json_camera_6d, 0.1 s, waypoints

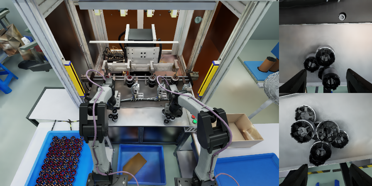R 207 139 908, 3 51 86, 99 13 -11, 50. L -172 101 933, 0 50 87, 100 1 -1, 50. Camera 876, 0 -64 -77
{"right": {"position": [0.207, 0.139, 0.908], "rotation": [0.164, -0.853, 0.495, 0.986, 0.127, -0.107], "gripper": 0.050}, "left": {"position": [-0.172, 0.101, 0.933], "rotation": [0.013, -0.867, 0.498, 1.000, 0.010, -0.008], "gripper": 0.050}}

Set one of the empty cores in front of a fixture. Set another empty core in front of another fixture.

{"right": {"position": [0.201, 0.140, 0.916], "rotation": [0.176, -0.844, 0.507, 0.984, 0.130, -0.124], "gripper": 0.050}, "left": {"position": [-0.170, 0.100, 0.942], "rotation": [-0.002, -0.859, 0.512, 1.000, -0.001, 0.002], "gripper": 0.050}}
